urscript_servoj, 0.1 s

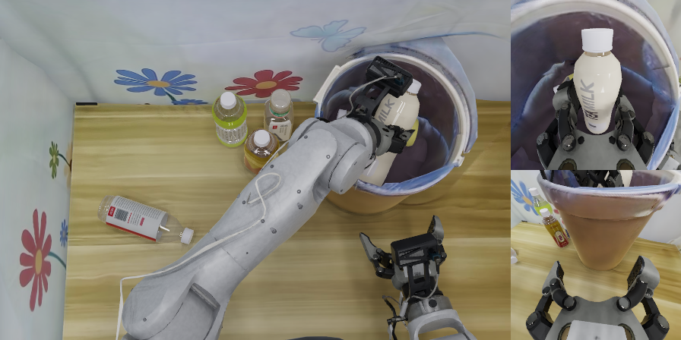R joints -127 -79 98 -135 -78 -4 15, 353 -256 189, 96 11 -27, 11 -99 1, 121. L joints 19 -113 -37 -42 40 8 -52, 520 -269 231, 36 -59 -72, -68 -70 23, 60. Camera 207 8 1283, 24 -3 -97, -12 -99 0
servoj([-2.2248, -1.3841, 1.7026, -2.3595, -1.3683, -0.0676, 0.2591]) # right
rq_move(0) # right
servoj([0.3266, -1.9774, -0.6502, -0.7354, 0.7020, 0.1473, -0.9116]) # left
rq_move(128) # left

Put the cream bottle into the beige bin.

servoj([0.3049, -1.9875, -0.5941, -0.6927, 0.6794, 0.1353, -0.8883]) # left
rq_move(214) # left
